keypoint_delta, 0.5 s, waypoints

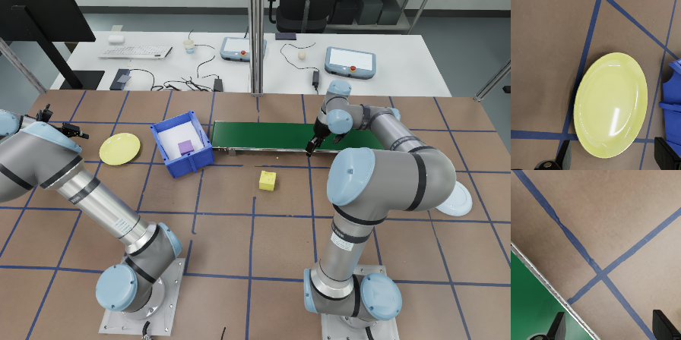R 242 927 660, -14 98 -14, -62 -20 -76, 78. L -749 912 697, 62 76 20, 72 -65 24, 78. Camera 1028, -1 85 52, 100 1 0

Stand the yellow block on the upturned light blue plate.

R280490365495486560573525508 L500500500497503499504497501
